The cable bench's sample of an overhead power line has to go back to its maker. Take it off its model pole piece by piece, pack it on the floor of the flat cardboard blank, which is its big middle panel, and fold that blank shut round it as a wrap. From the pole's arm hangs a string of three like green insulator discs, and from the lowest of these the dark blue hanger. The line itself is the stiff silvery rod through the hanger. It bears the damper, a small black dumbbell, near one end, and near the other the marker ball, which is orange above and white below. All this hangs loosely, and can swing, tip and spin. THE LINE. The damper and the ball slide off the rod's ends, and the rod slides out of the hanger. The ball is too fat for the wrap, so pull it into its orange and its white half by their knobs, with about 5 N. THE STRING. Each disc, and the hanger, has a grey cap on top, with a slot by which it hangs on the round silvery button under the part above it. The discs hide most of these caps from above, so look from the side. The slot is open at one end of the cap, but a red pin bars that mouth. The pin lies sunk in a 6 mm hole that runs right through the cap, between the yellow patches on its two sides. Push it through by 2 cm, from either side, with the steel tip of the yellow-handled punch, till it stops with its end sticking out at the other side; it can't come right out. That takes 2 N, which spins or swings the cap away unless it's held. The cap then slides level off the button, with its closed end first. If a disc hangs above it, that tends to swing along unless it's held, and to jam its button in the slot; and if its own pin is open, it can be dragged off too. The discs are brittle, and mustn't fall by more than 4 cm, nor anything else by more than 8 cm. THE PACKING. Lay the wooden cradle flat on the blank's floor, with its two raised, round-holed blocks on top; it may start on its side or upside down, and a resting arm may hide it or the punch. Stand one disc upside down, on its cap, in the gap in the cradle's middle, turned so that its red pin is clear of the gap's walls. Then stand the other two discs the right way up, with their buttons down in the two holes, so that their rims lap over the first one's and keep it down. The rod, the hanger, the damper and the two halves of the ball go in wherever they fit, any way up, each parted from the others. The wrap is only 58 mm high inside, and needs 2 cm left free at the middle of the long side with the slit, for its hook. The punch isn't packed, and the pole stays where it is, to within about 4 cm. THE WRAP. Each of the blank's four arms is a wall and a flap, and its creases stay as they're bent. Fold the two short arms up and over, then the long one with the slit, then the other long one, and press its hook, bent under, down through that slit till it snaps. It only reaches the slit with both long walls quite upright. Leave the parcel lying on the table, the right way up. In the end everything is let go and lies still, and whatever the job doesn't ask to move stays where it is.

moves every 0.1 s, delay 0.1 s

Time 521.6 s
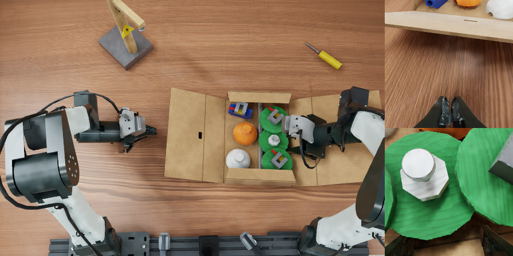C571 R552721316441580512518498598057 L465715321588545513514502401000

R509507497496502495500 L505490494499499494500
R509507497496502495500 L505491494499499495500
R509507497497502495500 L504494496499499497500
R508507497497502495500 L502496497498499498500
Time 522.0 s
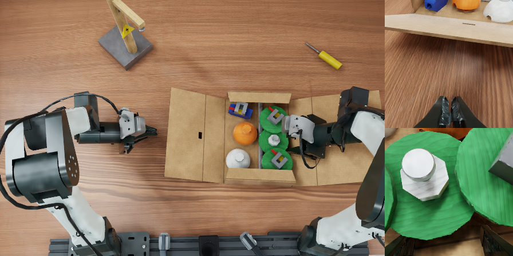C571 R552721316441580512518498598057 L466714321589544513514502401000

R508507497496502495500 L501496498498499499500
R508507497496502495500 L502496498
R509507497496502495500 L502496498
R509507497497502495500 L502495498
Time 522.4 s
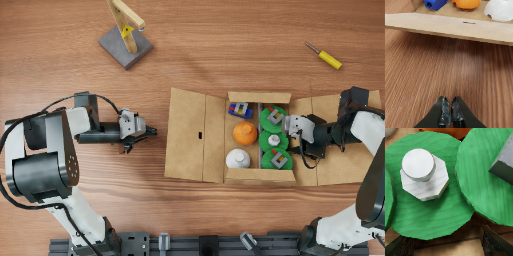C571 R552721316441580512518498598057 L465715321589544513514502401000

R509507497496502495500 L502495498
R508507497496502495500 L502495498
R508507497497502495500 L502495498
R509507497496502495500 L502495498
R509507497496502495500 L502495498
R509507497496502495500 L502495498
R509507497496502495500 L502495499
R509507497496502495500 L502495499
